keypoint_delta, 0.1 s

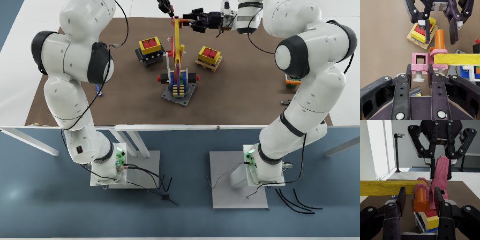R 12 676 832, -100 -6 -4, -4 -1 100, 45. L -53 661 867, 48 88 -3, 3 -4 -100, 27. Camera 982, -2 91 42, 100 2 0

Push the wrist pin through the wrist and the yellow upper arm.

R502504500500501496500501505 L496494496501501526502499473
